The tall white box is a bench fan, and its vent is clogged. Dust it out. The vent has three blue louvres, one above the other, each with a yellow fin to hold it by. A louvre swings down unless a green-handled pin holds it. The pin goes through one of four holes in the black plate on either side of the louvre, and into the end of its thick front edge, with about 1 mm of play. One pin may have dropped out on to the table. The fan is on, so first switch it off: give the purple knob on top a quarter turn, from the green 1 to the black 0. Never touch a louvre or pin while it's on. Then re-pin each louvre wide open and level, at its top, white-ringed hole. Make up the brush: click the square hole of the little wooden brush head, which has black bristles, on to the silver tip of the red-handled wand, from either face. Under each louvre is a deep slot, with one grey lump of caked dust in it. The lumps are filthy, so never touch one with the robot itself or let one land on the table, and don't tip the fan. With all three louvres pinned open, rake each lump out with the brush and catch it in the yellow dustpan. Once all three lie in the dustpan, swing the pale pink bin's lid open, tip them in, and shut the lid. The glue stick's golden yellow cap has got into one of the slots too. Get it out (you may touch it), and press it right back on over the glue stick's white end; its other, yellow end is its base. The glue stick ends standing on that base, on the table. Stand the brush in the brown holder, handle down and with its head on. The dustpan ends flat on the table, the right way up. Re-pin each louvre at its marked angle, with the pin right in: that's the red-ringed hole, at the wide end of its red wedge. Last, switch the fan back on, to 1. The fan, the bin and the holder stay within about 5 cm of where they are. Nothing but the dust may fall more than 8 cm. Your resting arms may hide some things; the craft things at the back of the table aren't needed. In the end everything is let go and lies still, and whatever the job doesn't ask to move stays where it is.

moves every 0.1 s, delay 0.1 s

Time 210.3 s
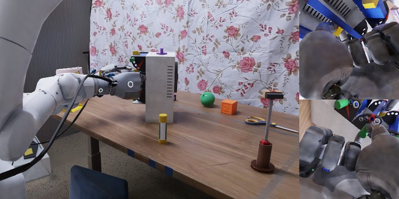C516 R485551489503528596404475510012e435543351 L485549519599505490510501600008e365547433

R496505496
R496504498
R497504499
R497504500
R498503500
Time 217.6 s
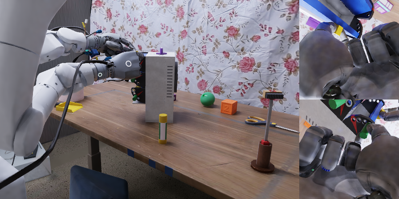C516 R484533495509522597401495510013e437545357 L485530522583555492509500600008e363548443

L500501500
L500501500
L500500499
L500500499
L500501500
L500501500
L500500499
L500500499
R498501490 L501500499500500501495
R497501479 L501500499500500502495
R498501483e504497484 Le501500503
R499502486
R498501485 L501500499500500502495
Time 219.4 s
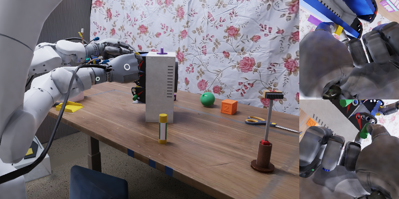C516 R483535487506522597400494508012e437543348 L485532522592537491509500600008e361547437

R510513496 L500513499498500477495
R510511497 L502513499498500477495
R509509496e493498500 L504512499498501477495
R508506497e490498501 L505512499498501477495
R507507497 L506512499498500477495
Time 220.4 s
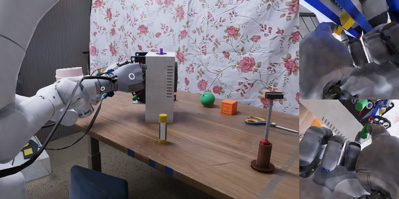C516 R487542486507522597401494508012e434542347 L487540521595471491510500600008e376548444

R504501498 L502502499
R504501498 L502502499
R504500498 L502502499
R503500498 L502502499
R503500498 L502502499
R503500499 L502502499
R503499499 L502502499
R503499499 L502502499
R504499499 L502502499
R504499499 L502502499
R503499499 L502502499
R504499498 L502501499
R504499498 L502501499
R504499499 L502502499
R503499499 L502502499
R503499499 L502501499
R503499499 L502501499
R504499498 L502502499
R504499498 L502502499
R503500499 L502501499
R503499499 L502501499
R503499499 L502501499
R505498502501503499490 L502502499
R504498502501503499490e503503506 L502502499e501500499
R504496504502503499490 L502501499
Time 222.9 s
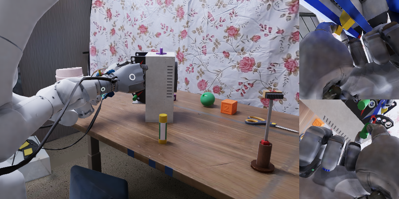C516 R488542486509522597401494510012e432541348 L487540521595471491510500600008e376548444

R503497503 L502501499
R502498502 L501501499
R502499500 L502501499
R502499500 L502501499
R502499500 L501501499
R502498500 L501501499
R502498500 L502501499
L502501499
L501501499
R501499502 L501501499
R500500504 L502501499
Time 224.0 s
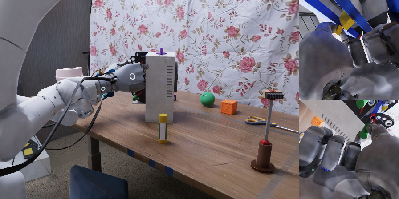C516 R488541487511520597401495512012e433542350 L487540521595471491510500600008e376548444

R500500506 L502501499
R500500504e504502503 L501501499e501500499
R500499504 L501501499
R500500506 L501501499
R500500507 L502501499
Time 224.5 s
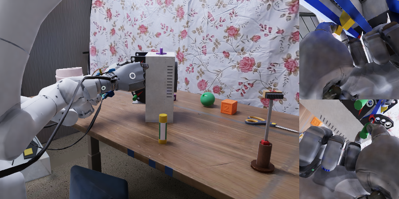C516 R488541489511520597401495512012e434543352 L487540521595471491510500600008e377548444

R501500507 L502501499
R501500508
R500499507
R500499506
R500500504e503502503 Le500500500
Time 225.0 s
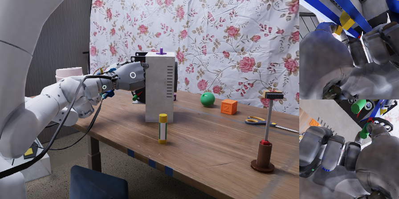C516 R489542492511520597401495512012e434544355 L487540521595471491510500600008e377548444

R501500505
R501500505
R501500503e504502502 Le500500500
R500499504
R500499506
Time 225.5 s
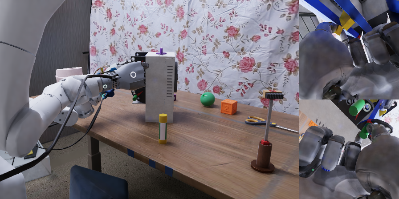C516 R489542495511520597401495512012e436545357 L487540521595471491510501600008e377548444

R500500505
R501500502
hold
R500500500
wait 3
R500500501 L501501499500500500522
L501501499500500500522
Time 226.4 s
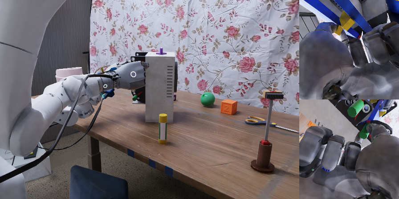C516 R489541496511520597401495513012e436545358 L487540521595471491510501600010e377548444

R500500502500500500519 L501501499500500500515
R500500502500500500519
R500500501500500500513
hold
hold
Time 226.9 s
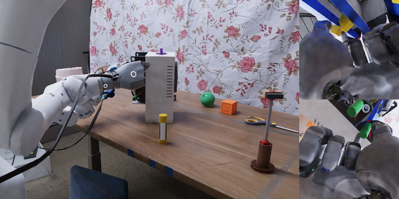C516 R489541496511520597401495513026e436545358 L488541521595471491510501600025e377548444

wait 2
R499499483500499499500 L495501501
R498498465 L491502501
R506489461498489491500 L484505502
R513478466496479483500e546485438 L480507502
R524464473495477478508e562481445 L475508502500500502500
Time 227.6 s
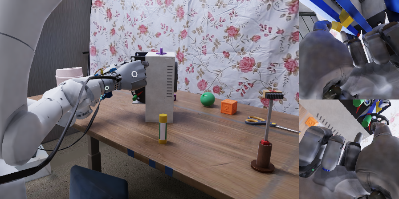C516 R488538486501521598400502500026e443542345 L484541521595470491510501600025e374548443

R528459479493478478508 L472507501
R528453496491477478509 L470507501499499501507
R527451510490477479507 L470508501499499501507
R523456522490477479508 L471508501500500501508
R520465529489477480506 L470508502501500501506
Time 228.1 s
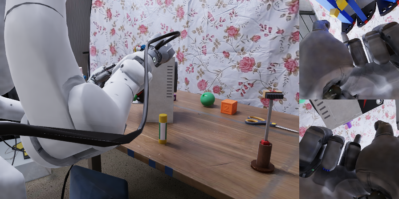C516 R497522483468541585416529455039e477531331 L471544522596472492509502600032e366548441

R519478532487477481507 L471508502501500501507
R519484533486478482505 L471510502500500501505
R518490532485478483505 L473511502
R516492532485477484500 L474511501
R517493531485477484500 L477510501
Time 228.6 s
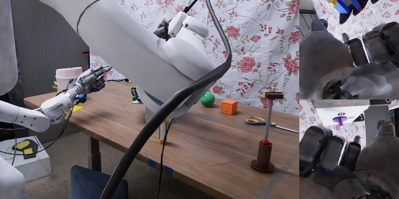C516 R503517497453572552453529417048e510519352 L458547523595472491509501600039e358547441

R516492532485477485500 L479509502
R515494532485478485500 L484508502
R514497531486480485500 L486508502500500500500
R511497524491485488500 L490507501
R508497518494490492500 L493505501
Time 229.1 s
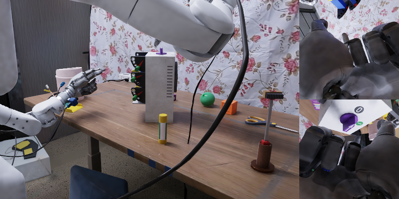C516 R509518510461591512494511401049e524504388 L450551523595471492509501600039e354546442

R505499510497495496500 L497501501
R502499505 L498501501
hold
hold
hold
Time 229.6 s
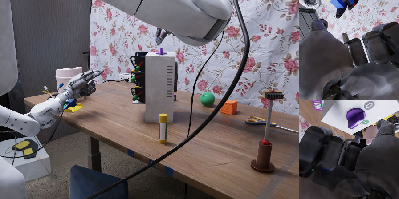C516 R510518513466594506502507400049e525498399 L448552524596472491509501600039e352545443

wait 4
L489498506504501507511
L478496512508502515511
L464494519511503523519
L459493519512504527514
L455492521513503529520
L456492521513503530515
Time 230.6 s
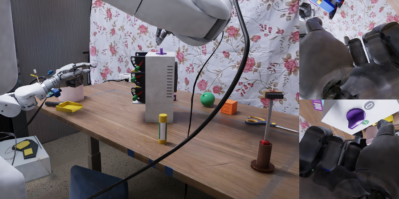C516 R510518513466594506502507400049e525498399 L435550532599506484516490598065e332536447

L456493522512504531519
L456493524511504531514
L455495528510504531512
L455497531510505531507
L455498534509505530500
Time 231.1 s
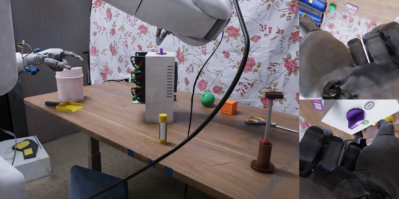C516 R510518513466594506502507400049e525498399 L414548544579559484531484594091e311515456

L456500536508504529500
L464503531506503523500
L473504524504502517500
L483512515502501509500
L490515510501500503500
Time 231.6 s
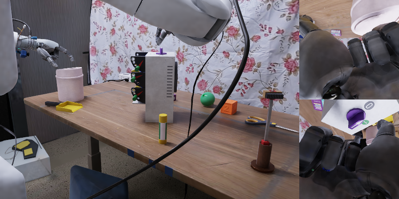C516 R510518513466594506502507400049e525498399 L397549558549586487543489590093e306501466

L495512504
L499505501
hold
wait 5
L500503500
L500506500
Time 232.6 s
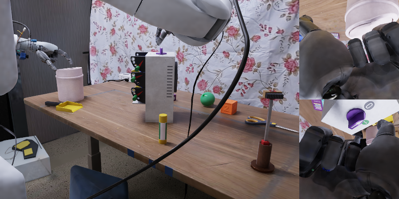C516 R510518513466594506502507400049e525498399 L396553560548587487543489590093e307501468

L500508499
L500507499
L500506499
L500507500
L500507500
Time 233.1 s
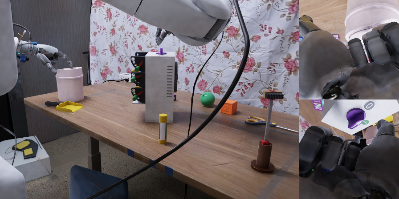C516 R510518513466594506502507400049e525498399 L396556560548587488543489590093e308502468

L500507500
L500506500
L500507500
L500506499
L500500500500500500500
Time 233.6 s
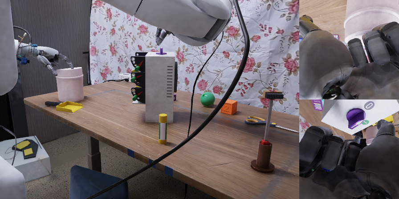C516 R510518513466594506502507400049e525498399 L396558561549587488543488590093e308503469

L500500500
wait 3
R498510501 L500494500
R496520502 L500488500
R497526500 L500478498
R499525499 L500473495
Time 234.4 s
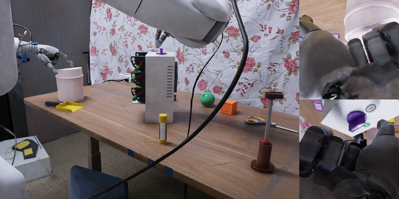C516 R510522514466594507502508400049e524499399 L397555561548587488543489589093e308503468

R505515499 L502475485500500499486
R509507499 L503480475500500499486
R512502501 L503487470500500500484
R513500503 L503490471500500500490
R513500501 L503493476500500500490
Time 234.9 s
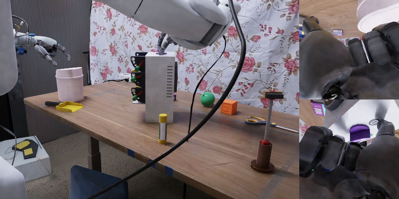C516 R513527514466594506502507400049e523499401 L398545551549586488543488589071e304501460

R514499498 L502495480500500500494
R513500495 L501496485500500500494
R511500494 L500497489
R507500495 L500498495
R505500497 L499500498
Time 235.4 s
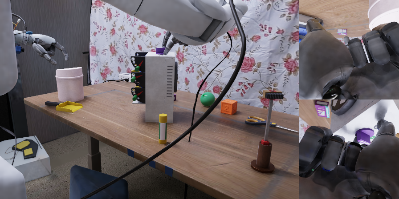C516 R517527513466594506502507400049e523497403 L400543543549586488543488589058e302500453

R503500498
R502500499
R502500499
R502500499
R502499499
R501499499
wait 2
R501497503
R502494507
R501484507
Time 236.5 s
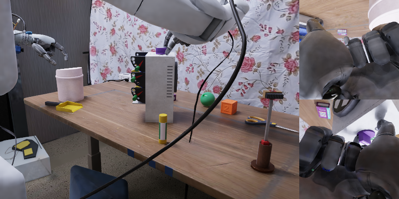C516 R519527513466594506502507400049e524496403 L399543543549586488543488589058e302500452

R500476504
R502472494
R503471486
R508478465500500500495
R510485448500500500495
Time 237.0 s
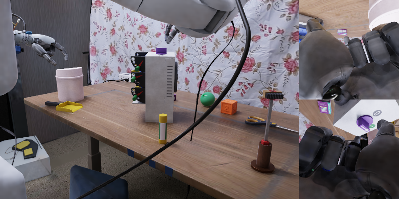C516 R519515510465594506502507400049e526493400 L399543543549586488543488589058e302500452

R512492443500501499495e514497441
R509493446e510491443
R506498459
R503501472
R500501487
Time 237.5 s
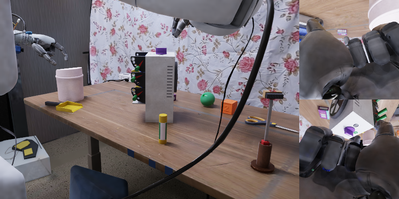C516 R524510487466594507501507400044e530491378 L399543543549586488543488589058e302500452

R500501495
R499501499
hold
hold
hold
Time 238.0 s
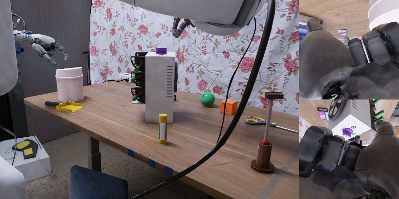C516 R524510485466594506501507400044e530491375 L399543543549586488543488589058e302500452

hold
hold
hold
hold
hold
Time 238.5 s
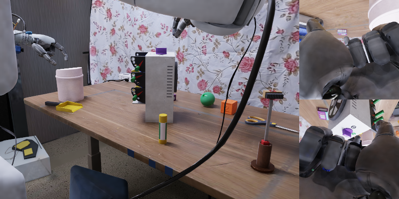C516 R524510485466594506501507400044e530491375 L399543543549586488543488589058e302500452

hold
hold
hold
hold
hold
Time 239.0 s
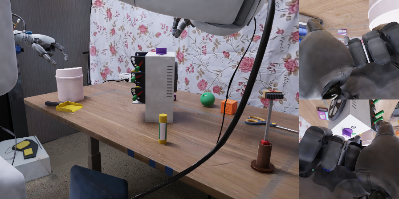C516 R524510485466594506501507400044e530491375 L399543543549586488543488589058e302500452

done
